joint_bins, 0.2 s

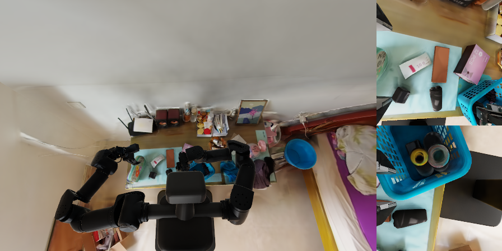R joints -61 -28 98 -114 28 -12 77, 228 17 170, -13 6 -99, -18 98 9, 42. L joints 28 70 12 -126 13 32 -65, 324 312 240, 8 -49 -87, -99 -17 0, 90. Camera 56 -3 1396, 39 -2 -92, -3 -100 1

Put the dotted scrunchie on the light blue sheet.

122 127 132 129 124 117 138 99 128 128 128 128 128 128 128 215
